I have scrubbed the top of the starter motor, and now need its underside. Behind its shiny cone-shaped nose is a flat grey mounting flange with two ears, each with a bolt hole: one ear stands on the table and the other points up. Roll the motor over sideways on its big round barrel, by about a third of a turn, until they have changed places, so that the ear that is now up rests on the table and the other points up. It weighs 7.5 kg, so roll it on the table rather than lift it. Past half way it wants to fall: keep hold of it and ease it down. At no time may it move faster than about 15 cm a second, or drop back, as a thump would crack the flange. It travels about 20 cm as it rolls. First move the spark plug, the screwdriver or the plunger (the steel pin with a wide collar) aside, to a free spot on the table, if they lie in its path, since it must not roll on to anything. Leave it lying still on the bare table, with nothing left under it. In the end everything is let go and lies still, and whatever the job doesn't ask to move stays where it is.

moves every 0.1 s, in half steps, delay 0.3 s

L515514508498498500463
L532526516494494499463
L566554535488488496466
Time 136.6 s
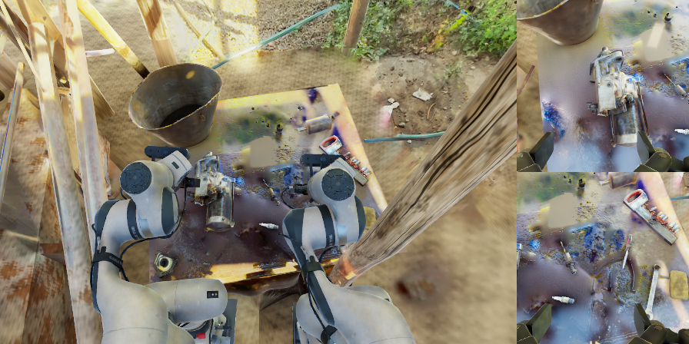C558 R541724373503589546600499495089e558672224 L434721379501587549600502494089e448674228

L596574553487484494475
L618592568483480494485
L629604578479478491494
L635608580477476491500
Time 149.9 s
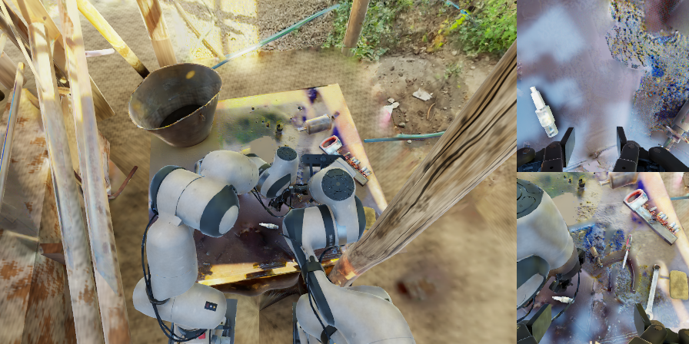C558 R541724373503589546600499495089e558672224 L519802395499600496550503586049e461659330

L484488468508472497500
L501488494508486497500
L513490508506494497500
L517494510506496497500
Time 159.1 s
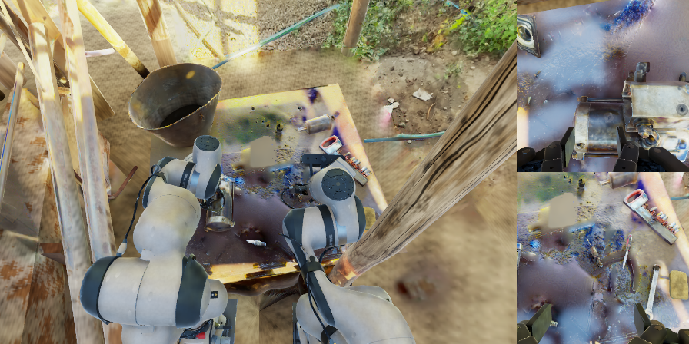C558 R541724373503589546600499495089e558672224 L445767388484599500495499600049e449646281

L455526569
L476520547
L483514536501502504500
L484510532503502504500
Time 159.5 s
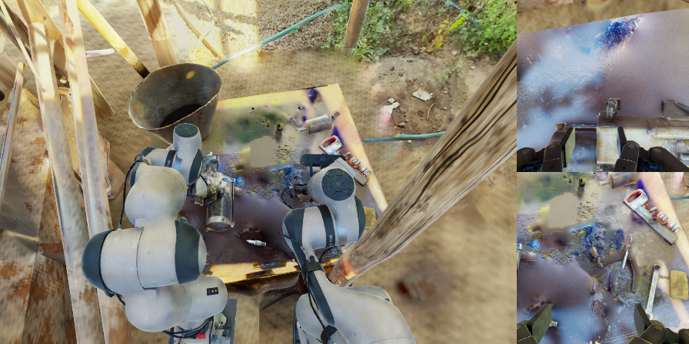C558 R541724373503589546600499495089e558672224 L430769399485599498495501600049e446646295

L484510530503502504500
L484512526
L489512519
L495508509
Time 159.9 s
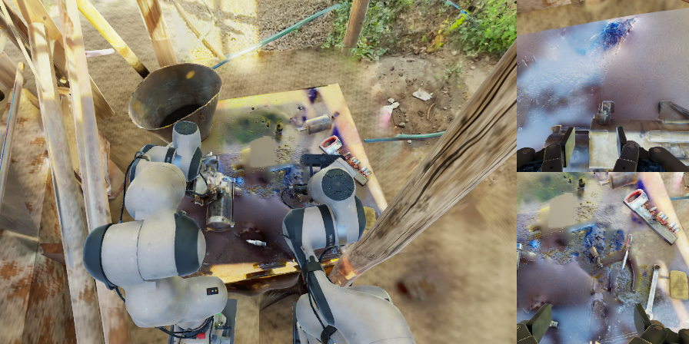C558 R541724373503589546600499495089e558672224 L429770402484599498496501600049e445646298

L499504504
hold
L502496498
L503496496
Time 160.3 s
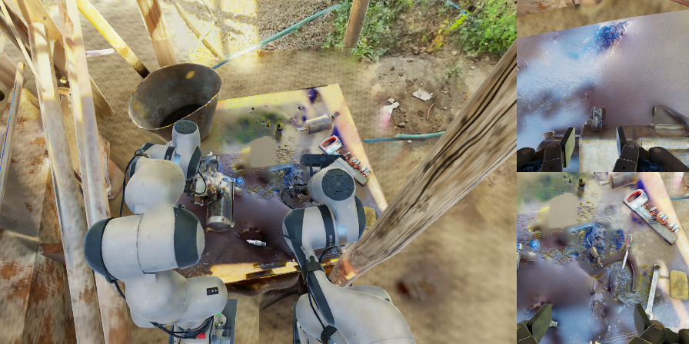C558 R541724373503589546600499495089e558672224 L427772405483599499497500600049e444647301

L503496496
L503496496
L501496496
L501496496
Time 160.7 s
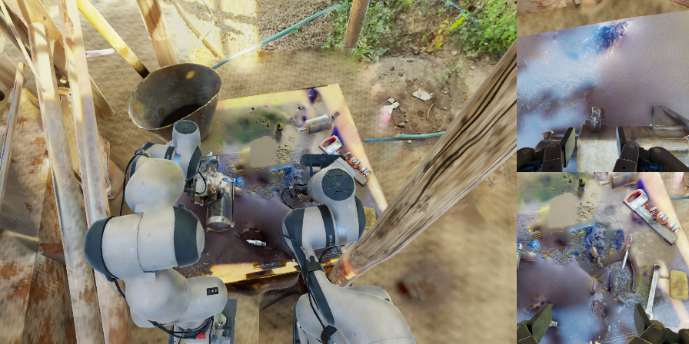C558 R541724373503589546600499495089e558672224 L427772405483599499496500600049e444647302

L499496496
L499496496
L499498494
L501500494
L501500494
L501502494
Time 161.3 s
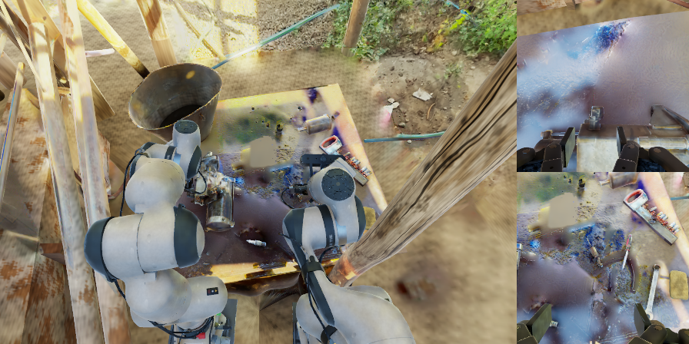C558 R541724373503589546600499495089e558672224 L428771405483599500496500600049e444647302

L501502494
L501502496
hold
hold
hold
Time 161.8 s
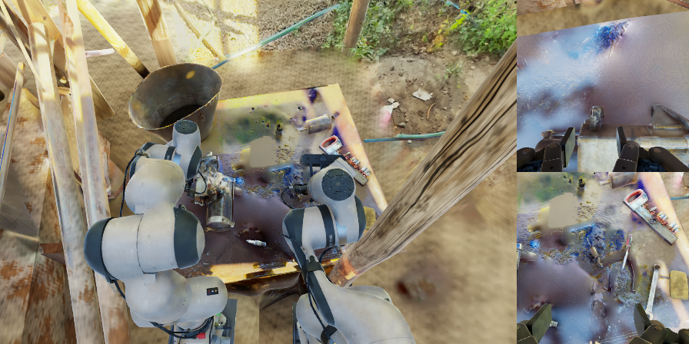C558 R541724373503589546600499495089e558672224 L428771405483599500496500600049e444647301

hold
L494526501
L490552501
L484582502
L481604508
L483604510
L482596512
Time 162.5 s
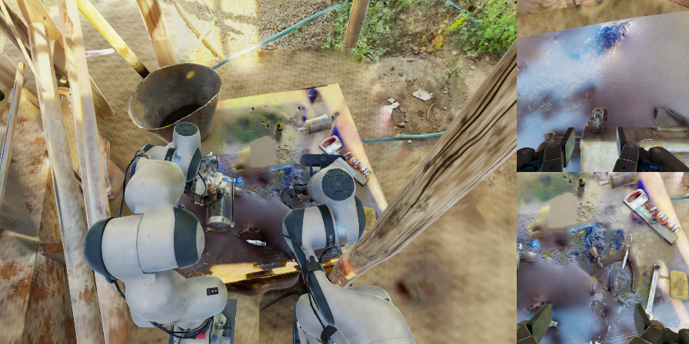C558 R541724373503589546600499495089e558672224 L427774404482598499497500600049e444647302

L486574514
L488556515
L492534515
L494520515
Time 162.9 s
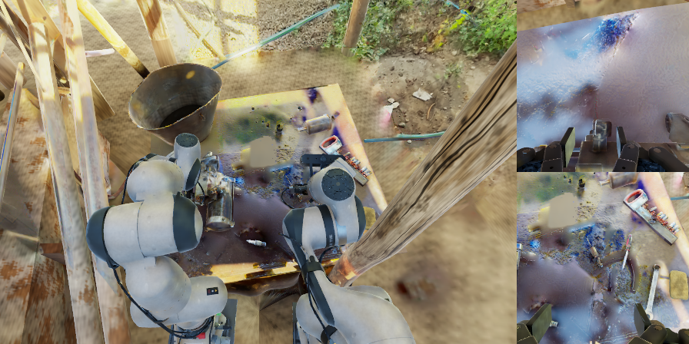C558 R541724373503589546600499495089e558672224 L425787403482598499497501600049e442648310

L494512515
L494510515
L494510515502498500460
L494510513500498500460
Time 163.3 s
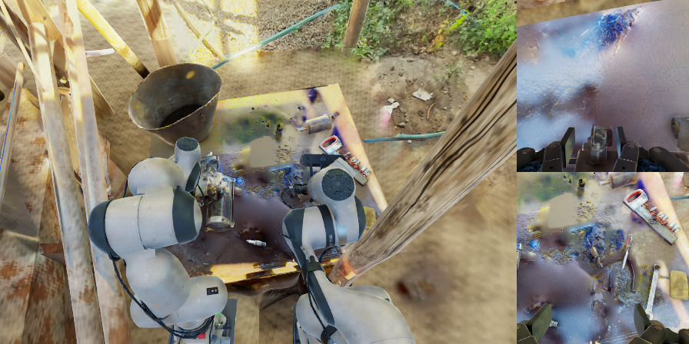C558 R541724373503589546600499495089e558672224 L424791403483598499497501600049e441650314

L496508512500500500460
L499506510500500500463
L501504504500500500472
L503502496498500500477
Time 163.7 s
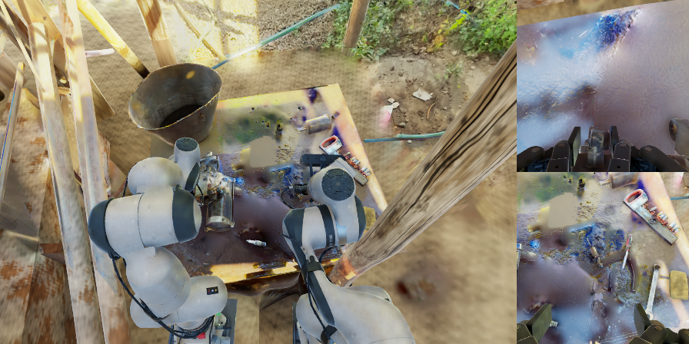C558 R541724373503589546600499495089e558672224 L424792404483598499496500600032e441650314

L503502496498500500477
L503502496498500500477
L503502496
L503502496
L503502496
L503502496
L503502496
L503502496
L503502496
L503502496
L503502496
L503502496
L503502496
L503502496
L503502496
L503502496
L503502496
L502502498
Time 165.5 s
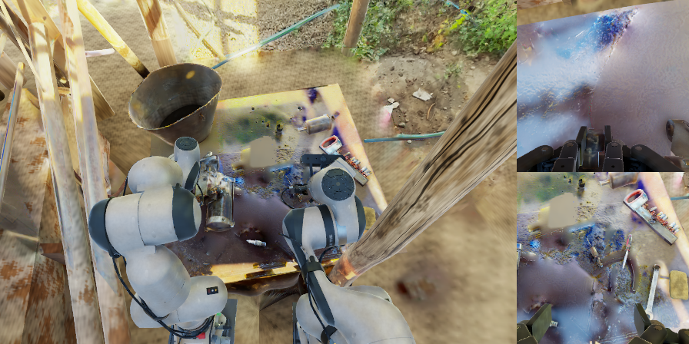C558 R541724373503589546600499495089e558672224 L423792405483598500496500600023e441650315

L502502498
L504500497
L508496497
L514490498
L520484499501500496490
L531476498
L540468499
L551460499501500492490
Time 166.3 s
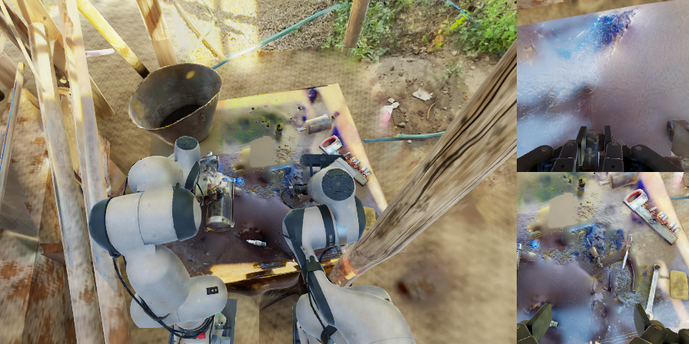C558 R541724373503589546600499495089e558672224 L423792405482598499496500600023e441650315

L563452500501500492490
L573446500503502490490
L581440501505504491490
L589438502505504491490
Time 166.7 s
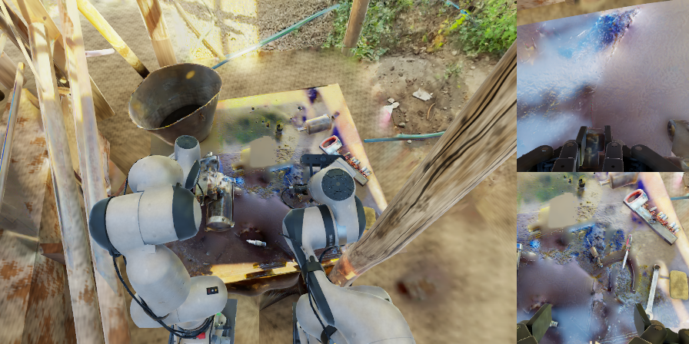C558 R541724373503589546600499495089e558672224 L424791405483599498495502600023e441650315

L593438502505504491490
L594440502505504491490
L594444502508504489490
L593448502508504489490
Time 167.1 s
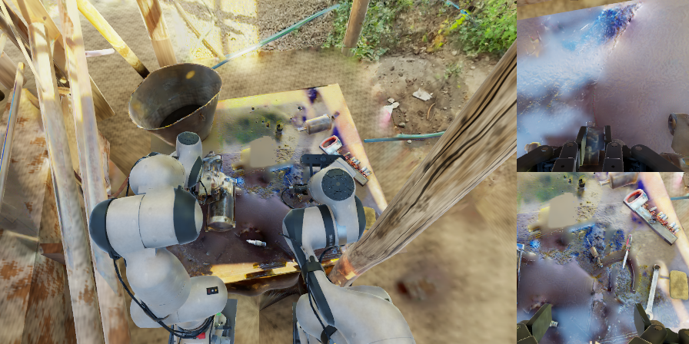C558 R541724373503589546600499495089e558672224 L428788405485599496494503600023e442649313

L593452502508504489490
L591456502506504489490
L593460502506504489490
L593462502505504491490
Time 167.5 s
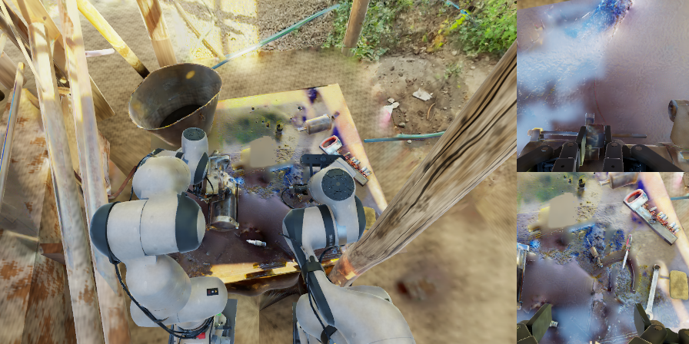C558 R541724373503589546600499495089e558672224 L435783405487599497495502600023e444648310

L589466502505502491490
L589470502506502489490
L587474501506500489490
L582478503505500491490
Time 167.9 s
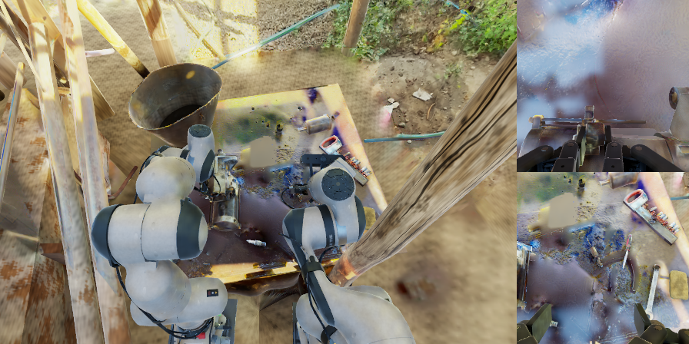C558 R541724373503589546600499495089e558672224 L443779405489599497496502600023e445648307

L580480503505498491490
L576484502503498490490
L572486502503498490490
L564490500503498490490
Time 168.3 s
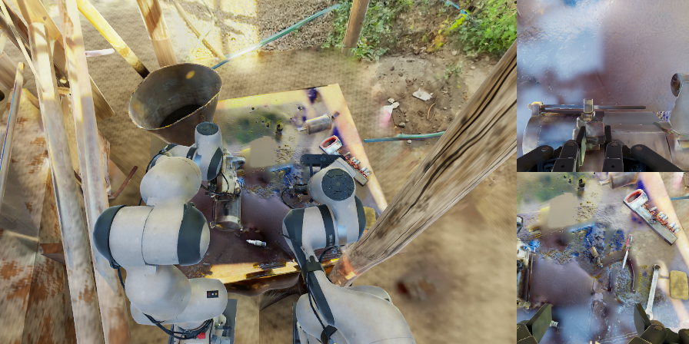C558 R541724373503589546600499495089e558672224 L452776406492600498497502600023e447647305

L556492501503498492490
L546496500503498492490
L540496499503498494490
L534496501503498494490
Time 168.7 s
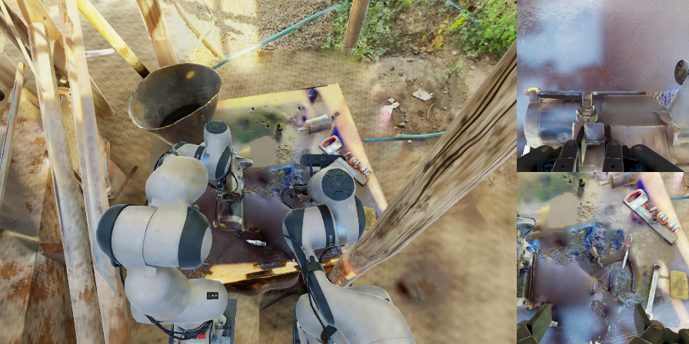C558 R541724373503589546600499495089e558672224 L462775406495600499497501600023e448647305

L530494500
L530494500501498494490
L530492500501498494490
L528492500503496494490
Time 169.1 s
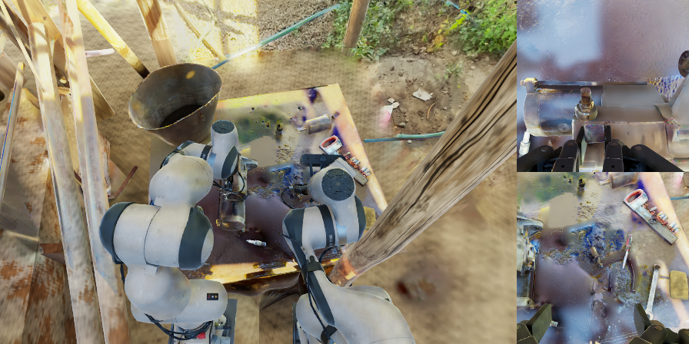C558 R541724373503589546600499495089e558672224 L469774406497600499498501600023e449648306

L538490501503496494490
L550490503503496492490
L560490502503496492490
L572490504503498490490
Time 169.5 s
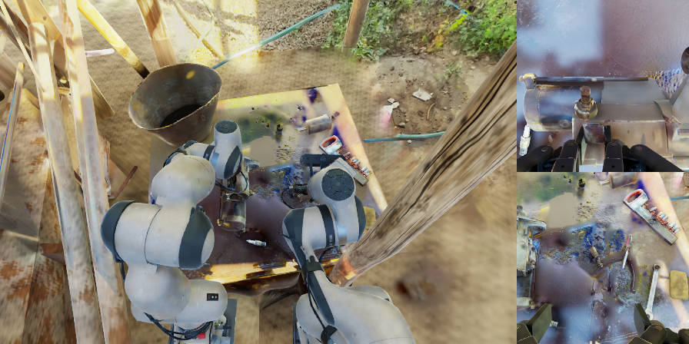C558 R541724373503589546600499495089e558672224 L471774406498600499498501600023e449648306

L580492505501498490490
L584494505502498488490
L584496507502498488490
L584498507504500488490
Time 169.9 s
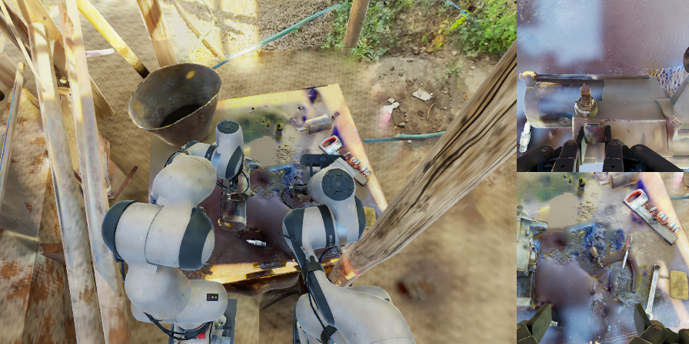C558 R541724373503589546600499495089e558672224 L473774406498600499497501600023e449648306

L586498507504500488490
L584500507504500488490
L580500507504500488490
L576502506503500490490
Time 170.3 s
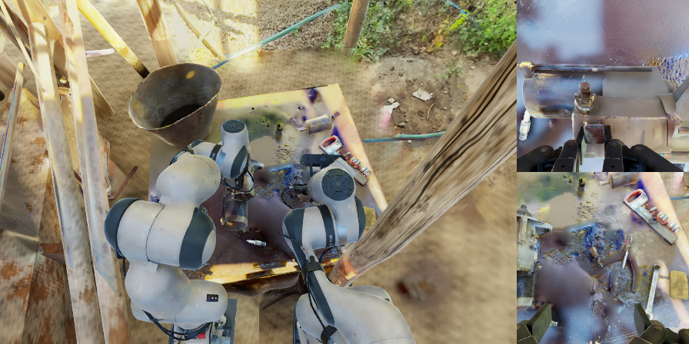C558 R541724373503589546600499495089e558672224 L479774406500600499496501600023e450648307

L570502505503500490490
L566502505503500490490
L560502504503500490490
L554500503503500492490
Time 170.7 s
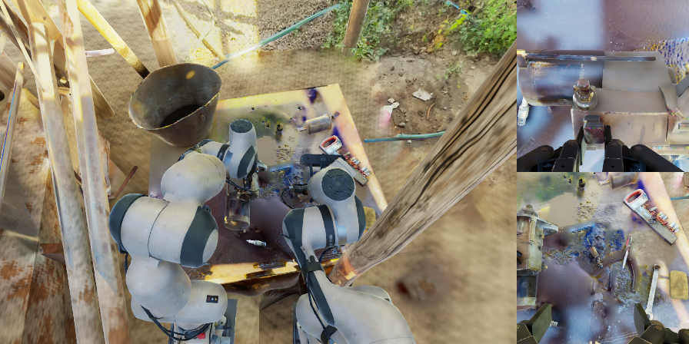C558 R541724373503589546600499495089e558672224 L488774406502600499496501600023e451649309

L546498504503500492490
L538498503503500492490
L532496502503498494490
L524494501
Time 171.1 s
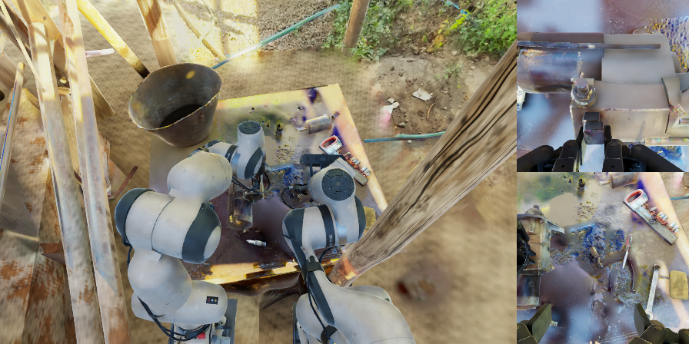C558 R541724373503589546600499495089e558672224 L496776407505600499497501600023e453650312

L518492502503496496490
L512492502
L508490501
L504490501504496499490
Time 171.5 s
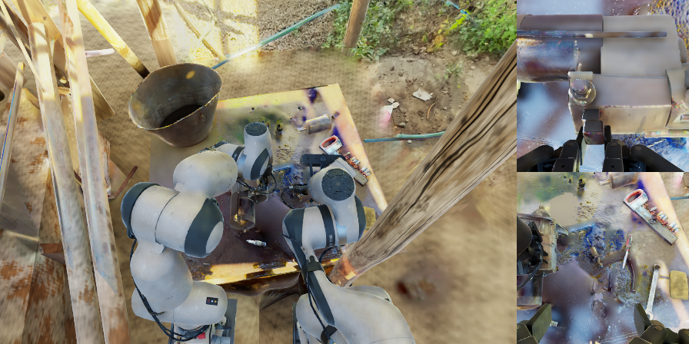C558 R541724373503589546600499495089e558672224 L504779407508600499498502600023e454651316

L500488500504496499490
L494486501
L490482501
L486482500
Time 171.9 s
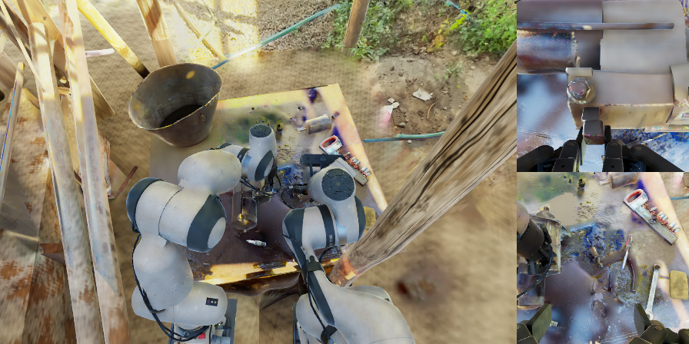C558 R541724373503589546600499495089e558672224 L509782407510599498498502600023e455652320

L484480500506496501490
L482480500506496503490
L482478500506496503490
L480480499505496505490
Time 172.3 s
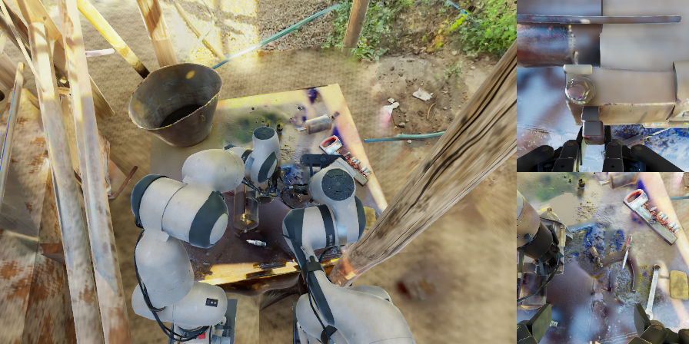C558 R541724373503589546600499495089e558672224 L513785408512599498498502600023e456654322

L478482501505496505490
L471476502505496505490
L469476504505498507490
L473482503505498507490
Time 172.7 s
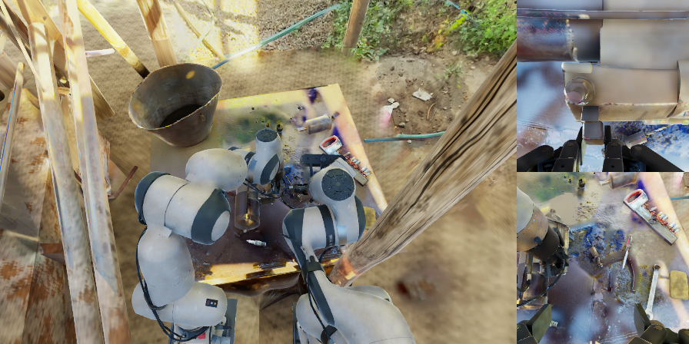C558 R541724373503589546600499495089e558672224 L516788407513599498498503600023e457655325

L477486503505498507490
L479492503505498505490
L483498504505498505490
L485500504505498505490
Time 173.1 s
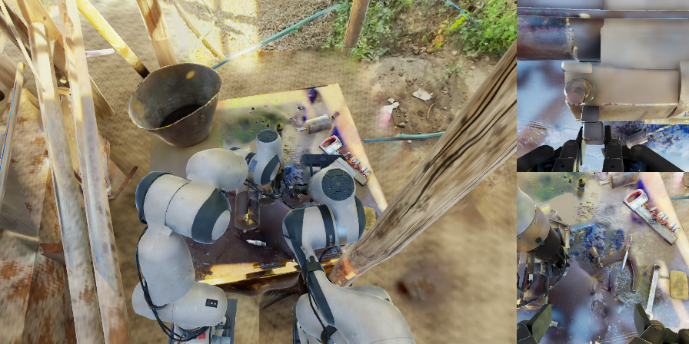C558 R541724373503589546600499495089e558672224 L517788407513599498498503600023e457655325

L485500504505498505490
L485500504505498505490
L485500504505498505490
L485500504505498505490
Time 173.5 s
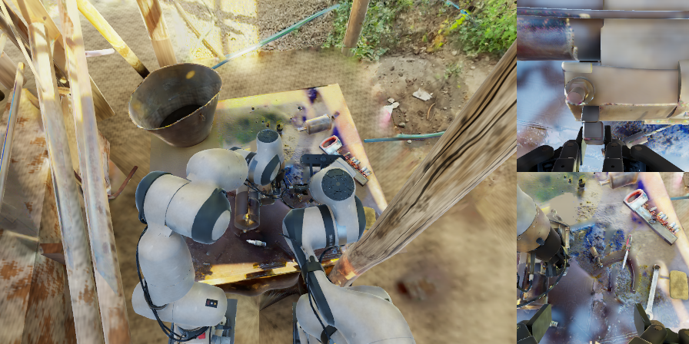C558 R541724373503589546600499495089e558672224 L516788407512599498497503600023e457655325

L485500504506498503490
L485500504
L485500504
L485500504
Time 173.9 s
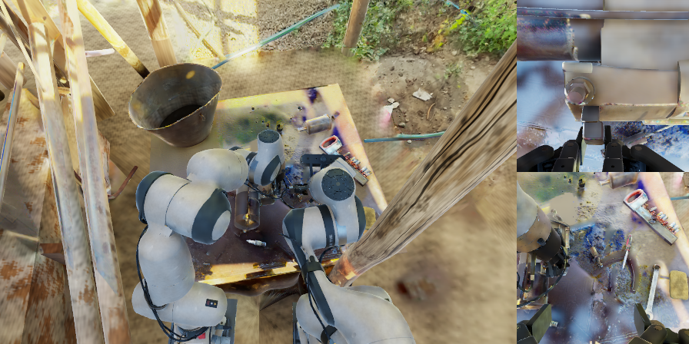C558 R541724373503589546600499495089e558672224 L516788407512599498497502600023e457655325

L485500504
L485500504
L485500504
L485500504
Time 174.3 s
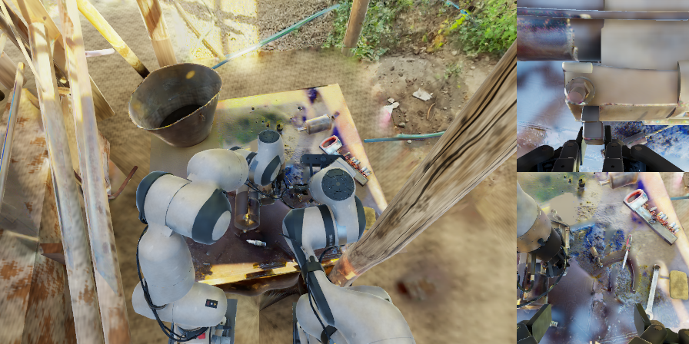C558 R541724373503589546600499495089e558672224 L516788407511599498497502600023e457655325

L485500504
L485500504504498503527
L485500504504498503527
L485500504504498503527
L489494507506500501518
L496488512506500499510
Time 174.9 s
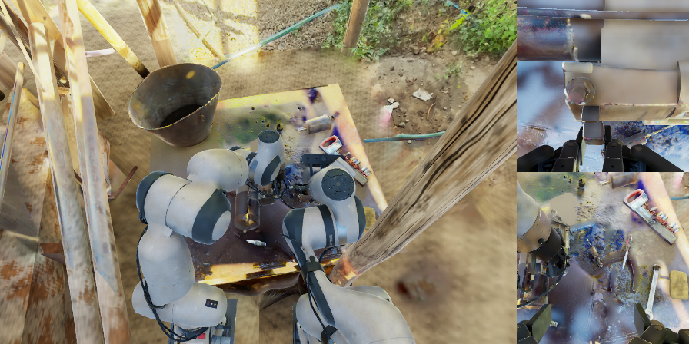C558 R541724373503589546600499495089e558672224 L516788407511599498497502600027e457655325

L501486510
L501488506
L500488502
L498492500
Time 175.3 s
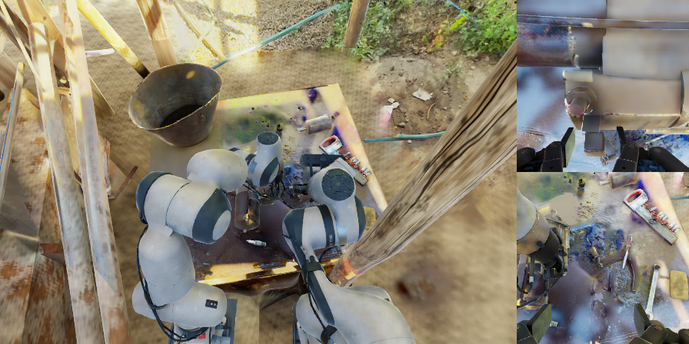C558 R541724373503589546600499495089e558672224 L515789407510599499496502600049e457655325

L498494498
L496498497
L499502496
hold
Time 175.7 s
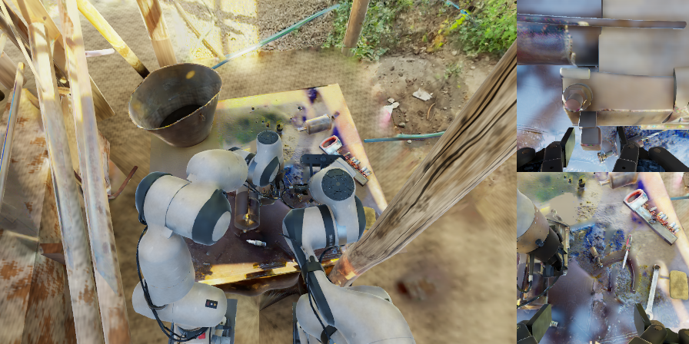C558 R541724373503589546600499495089e558672224 L515788408511599500496500600049e457655324

L498478498
L496454499
L490404499
L484362496
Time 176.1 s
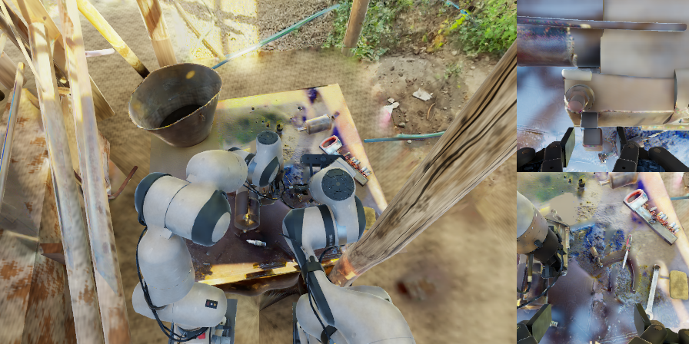C558 R541724373503589546600499495089e558672224 L514788408511599500496500600049e457654323

L485346494
L485348494
L491396493
L497446494494504497500
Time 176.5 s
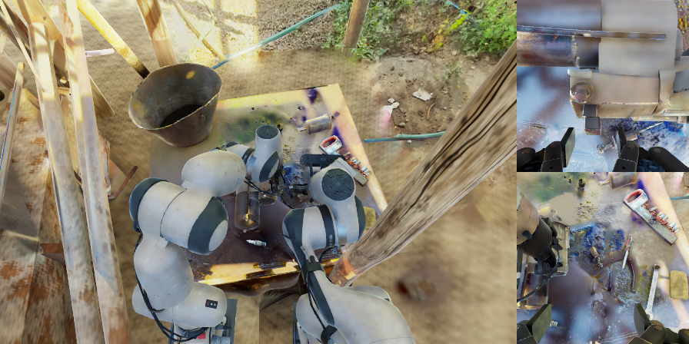C558 R541724373503589546600499495089e558672224 L513777408510600502495498600049e456652317

L503484494492504497500
L506504497492504497500
L506506497490502497500
L508506499493502495500
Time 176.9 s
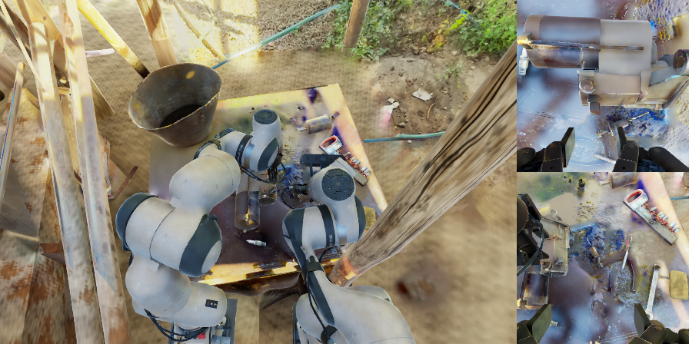C558 R541724373503589546600499495089e558672224 L511760408509600504495496600049e454648307

L508504501493502495500
L507502505
L507500505
L508498503
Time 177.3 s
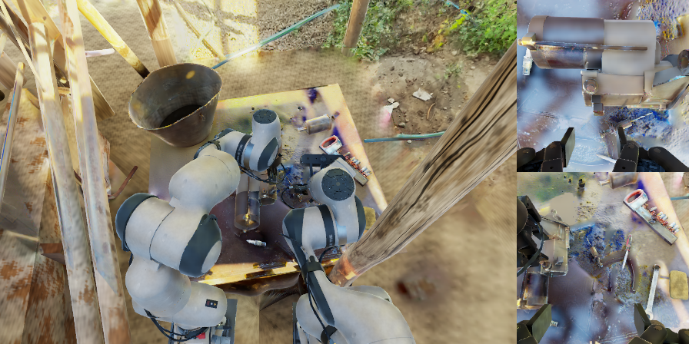C558 R541724373503589546600499495089e558672224 L511760407509600502496498600049e454648307

L506498501
hold
hold
hold
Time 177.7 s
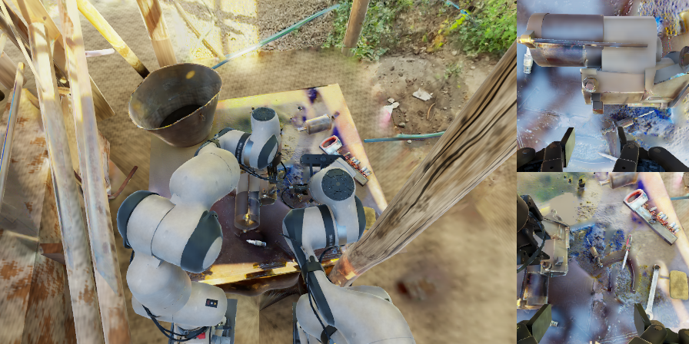C558 R541724373503589546600499495089e558672224 L512761408511599500496500600049e454649309

hold
hold
hold
hold
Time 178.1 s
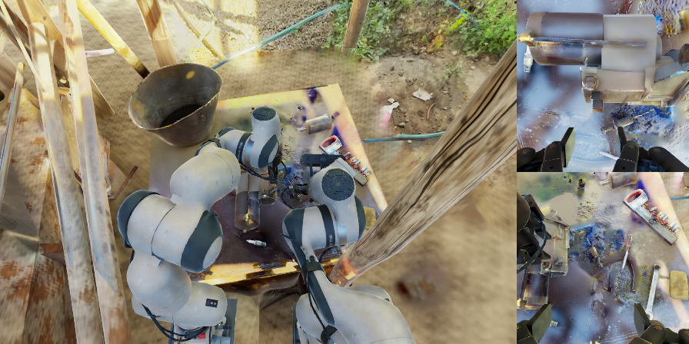C558 R541724373503589546600499495089e558672224 L512761408511599500497501600049e454649309

hold
hold
hold
hold
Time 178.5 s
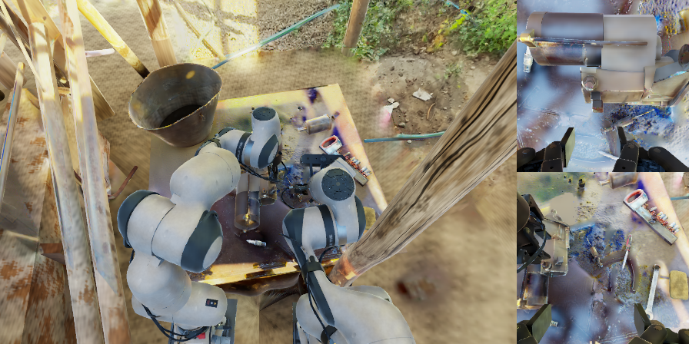C558 R541724373503589546600499495089e558672224 L512761408511599500496501600049e454649309

hold
hold
hold
hold
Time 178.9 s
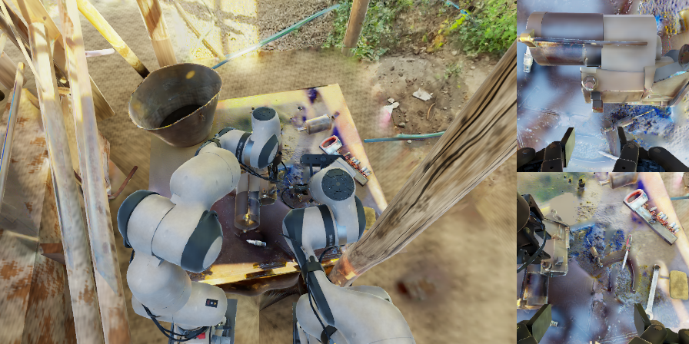C558 R541724373503589546600499495089e558672224 L512761408511599500496501600049e454649309

hold
hold
hold
hold
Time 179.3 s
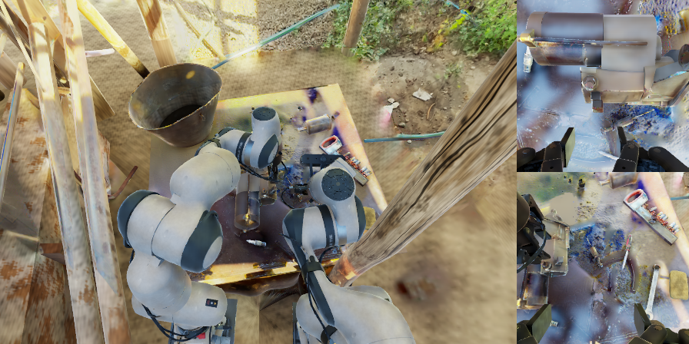C558 R541724373503589546600499495089e558672224 L512761408511599500496501600049e454649309

done
